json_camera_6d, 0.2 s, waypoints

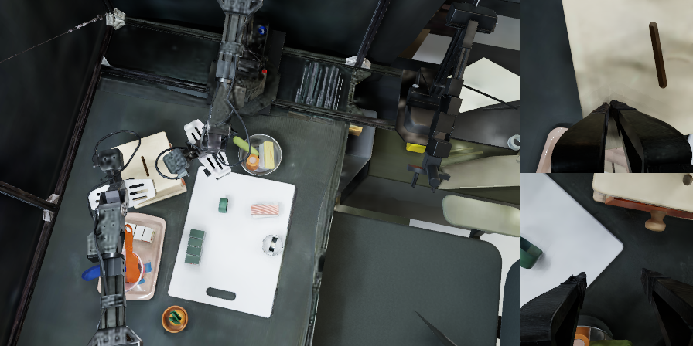R -147 -26 1205, -28 33 90, -53 -83 14, 44. L -329 33 1189, -9 -24 97, 98 -22 4, 0. Camera 1286, 1 -25 -97
{"right": {"position": [-0.147, -0.026, 1.205], "rotation": [-0.797, 0.439, -0.415, -0.533, -0.835, 0.140], "gripper": 0.044}, "left": {"position": [-0.329, 0.033, 1.189], "rotation": [-0.199, -0.946, -0.257, 0.976, -0.216, 0.038], "gripper": 0.000}}

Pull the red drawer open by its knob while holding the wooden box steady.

{"right": {"position": [-0.167, -0.041, 1.214], "rotation": [-0.837, 0.319, -0.444, -0.430, -0.886, 0.173], "gripper": 0.045}, "left": {"position": [-0.331, 0.037, 1.192], "rotation": [-0.200, -0.948, -0.246, 0.976, -0.216, 0.040], "gripper": 0.000}}
